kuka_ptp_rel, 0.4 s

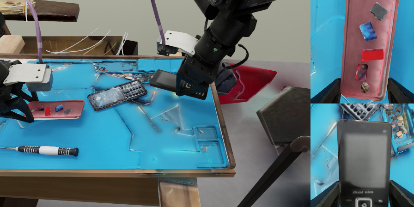R joints 29 107 70 -37 -17 -43, 324 -79 68, 10 38 -92, 96 -28 -1, 53. L joints 0 93 45 -39 19 77, 257 255 33, 5 -32 -95, -98 -20 1, 52. Camera -62 -29 429, 66 2 -75, 5 -100 2

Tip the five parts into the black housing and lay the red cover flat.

R: GRIP(45.5)
L: PTP_REL {A1 -0.14, A2 -0.25, A3 -0.26, A4 0.20, A5 -0.16, A6 -0.12}
L: GRIP(45.3)
